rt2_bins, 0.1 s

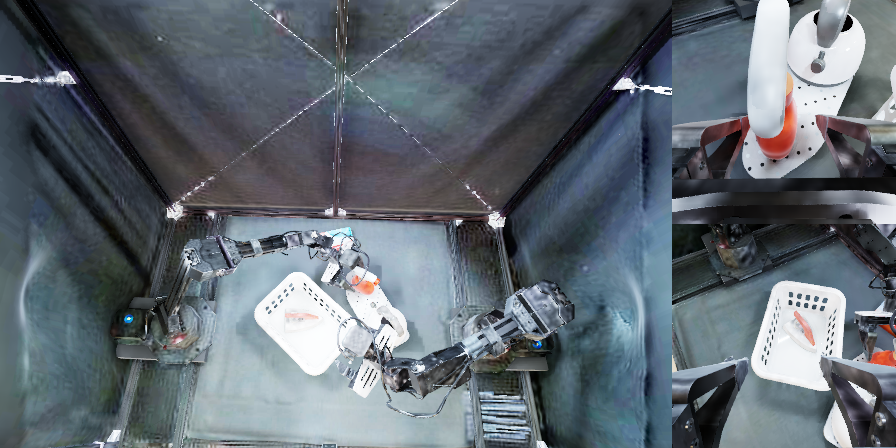R -92 -30 342, 34 62 -71, 87 -49 0, 60. L 155 -74 95, -39 -68 -62, -87 49 0, 60. Camera -235 6 1261, 45 -1 -89, 3 -100 2

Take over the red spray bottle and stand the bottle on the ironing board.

0 128 128 128 128 128 128 0 132 135 138 128 128 128 0
